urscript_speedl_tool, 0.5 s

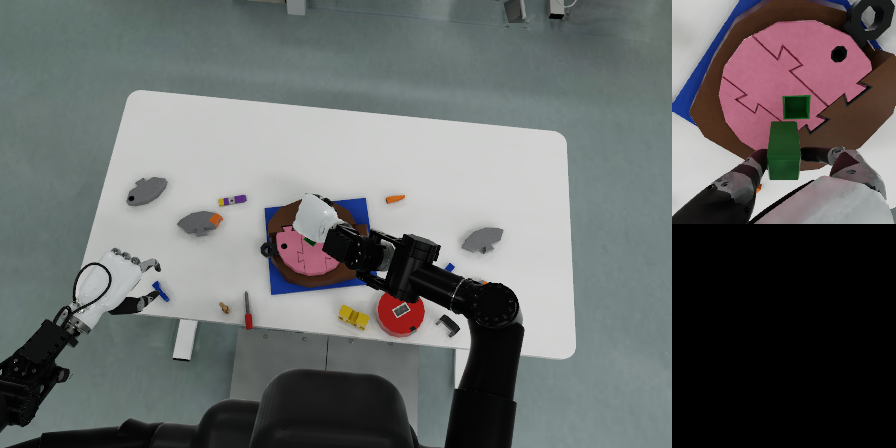R -14 1120 395, 14 98 15, -76 0 64, 23, tips 12 128 187, 15 172 205, -4 127 155, -24 136 149, -45 144 144. L -332 1043 260, 66 72 20, 9 -34 94, 35, tips 10 104 201, 8 173 215, 23 124 157, 41 135 149, 59 146 140. Camera 1223, 2 94 34, 100 -2 0

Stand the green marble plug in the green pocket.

speedl(in_tool([0.024, 0.014, 0.031, 0.00, 0.01, -0.03]), a=5) # right
rq_move(255) # right
set_thumb([0.000, 0.000, 0.000]) # right
set_index([0.000, 0.000, 0.000]) # right
set_middle([0.000, 0.000, 0.000]) # right
set_ring([0.000, 0.000, 0.000]) # right
set_little([0.000, 0.000, 0.000]) # right
speedl(in_tool([0.000, 0.000, 0.000, 0.00, 0.00, 0.00]), a=5) # left
rq_move(150) # left
set_thumb([0.000, 0.000, 0.000]) # left
set_index([0.000, 0.000, 0.000]) # left
set_middle([0.000, 0.000, 0.000]) # left
set_ring([0.000, 0.000, 0.000]) # left
set_little([0.000, 0.000, 0.000]) # left
